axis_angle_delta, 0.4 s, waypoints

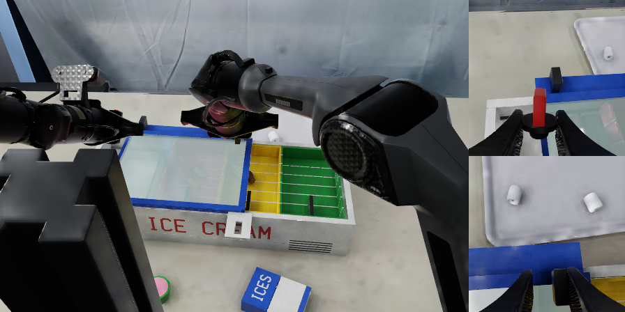R 449 -29 114, 56 -9 -82, -9 -99 4, 25. L 429 182 136, 76 -20 -62, -20 -98 7, 25. Camera -157 -48 592, 75 2 -66, 3 -100 0

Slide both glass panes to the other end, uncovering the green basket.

right position: 0.1 5.3 0.2; rotation: 0.84 -0.35 0.41 2.1; gripper: 2.4
left position: -0.9 1.6 0.8; rotation: 0.27 -0.96 -0.05 10.1; gripper: 1.4
